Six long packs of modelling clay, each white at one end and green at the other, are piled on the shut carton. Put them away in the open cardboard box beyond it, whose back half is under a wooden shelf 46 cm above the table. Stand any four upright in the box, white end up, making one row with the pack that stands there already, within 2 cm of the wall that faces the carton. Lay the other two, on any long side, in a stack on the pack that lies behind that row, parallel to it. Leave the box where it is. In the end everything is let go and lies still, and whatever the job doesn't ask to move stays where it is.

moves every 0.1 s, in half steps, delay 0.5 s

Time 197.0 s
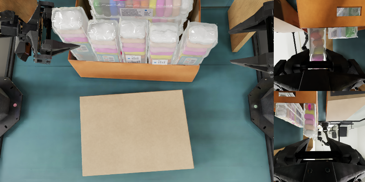C575 R548620307417556507493501400064 L459640326591540504498493600039

L499512496
L499506498
hold
hold
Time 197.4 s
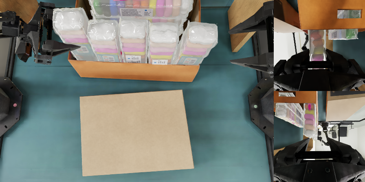C575 R548620307417556507493501400064 L459642325591541503499496600039

hold
L500502497
L501504494
L503508490
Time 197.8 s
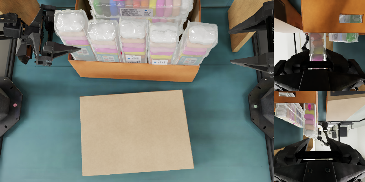C575 R548620307417556507493501400064 L459643325591541502499498600040

L503512488500500503490
L503516488
L503518490
L502520493
L504520495
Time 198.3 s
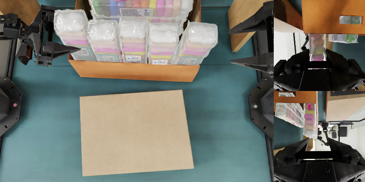C575 R548620307417556507493501400064 L458644325591541503498499600040

L504516495
L502510493
L502508493
L502508493
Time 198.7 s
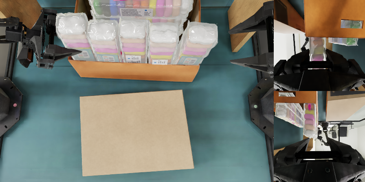C575 R548620307417556507493501400064 L459647324591542503497500600040

L502504493503504500526
L502502493503504500526
L501500492503504500521
L502500493
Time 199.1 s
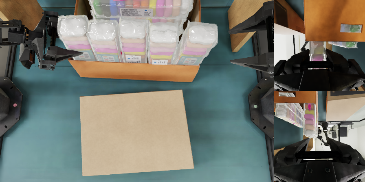C575 R548620307417556507493501400064 L459649324591542503496500600040

L498498494
L495494494
L487488492
L479484495
